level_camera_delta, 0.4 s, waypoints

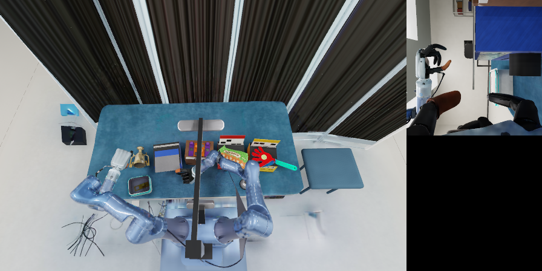R -180 1272 416, -98 0 18, 0 100 1, 32, tips 2 99 114, -8 127 135, -13 79 74, -29 84 66, -47 88 59. L -447 1174 459, 8 97 24, 32 -25 91, 39, tips -1 98 118, 14 134 135, 23 76 91, 36 81 75, 55 88 71. Camera 1383, -2 89 46, 100 2 0

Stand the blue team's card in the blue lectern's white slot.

R494498532499501500468t502505488i501487495 L500501500500500500498t500499501i500501500
